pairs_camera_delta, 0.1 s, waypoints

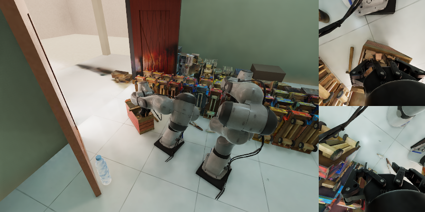R 561 40 1164, -2 78 63, -99 8 -14, 87. L -124 98 1335, 1 83 56, -68 41 -60, 33. Camera 980, 0 -83 -56

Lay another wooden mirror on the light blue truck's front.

R: position x=+0 y=+0 z=-1 rotation rx=+0.0 ry=+0.1 rz=+0.0 grip=-1 | L: position x=-1 y=+4 z=+5 rotation rx=+0.3 ry=+0.7 rz=+0.7 grip=-33
